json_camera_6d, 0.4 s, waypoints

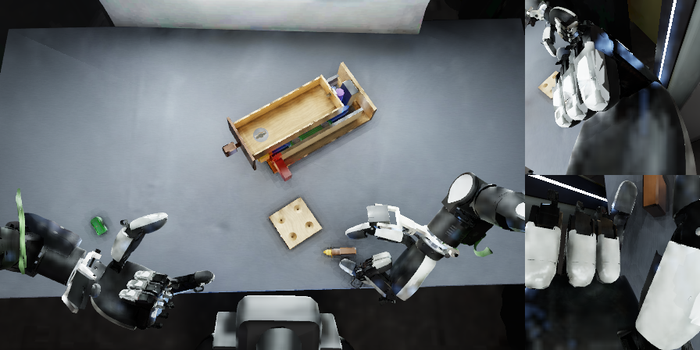R 165 141 825, -61 -12 79, 19 -98 0, 38, tips 38 103 70, 40 41 77, 25 72 4, 39 72 -9, 55 69 -26. L -118 116 647, 77 -60 19, 54 79 28, 89, tips 21 -129 73, 28 -15 77, 17 -69 6, 32 -69 -7, 46 -70 -20. Camera 867, -2 -29 -96
{"right": {"position": [0.165, 0.141, 0.825], "rotation": [-0.773, -0.150, -0.617, 0.189, -0.982, 0.002], "gripper": 0.038, "thumb": [0.038, 0.103, 0.070], "index": [0.040, 0.041, 0.077], "middle": [0.025, 0.072, 0.004], "ring": [0.039, 0.072, -0.009], "little": [0.055, 0.069, -0.026]}, "left": {"position": [-0.118, 0.116, 0.647], "rotation": [0.323, 0.116, -0.939, 0.544, 0.789, 0.285], "gripper": 0.089, "thumb": [0.021, -0.129, 0.073], "index": [0.028, -0.015, 0.077], "middle": [0.017, -0.069, 0.006], "ring": [0.032, -0.069, -0.007], "little": [0.046, -0.070, -0.020]}}

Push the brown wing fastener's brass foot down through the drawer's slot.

{"right": {"position": [0.165, 0.144, 0.833], "rotation": [-0.773, -0.154, -0.615, 0.189, -0.982, 0.009], "gripper": 0.000, "thumb": [0.038, 0.096, 0.069], "index": [0.040, 0.048, 0.075], "middle": [0.025, 0.072, 0.004], "ring": [0.039, 0.072, -0.009], "little": [0.054, 0.069, -0.026]}, "left": {"position": [-0.118, 0.116, 0.647], "rotation": [0.323, 0.116, -0.939, 0.545, 0.789, 0.285], "gripper": 0.094, "thumb": [0.021, -0.128, 0.073], "index": [0.028, -0.015, 0.077], "middle": [0.017, -0.069, 0.006], "ring": [0.032, -0.069, -0.007], "little": [0.046, -0.070, -0.020]}}
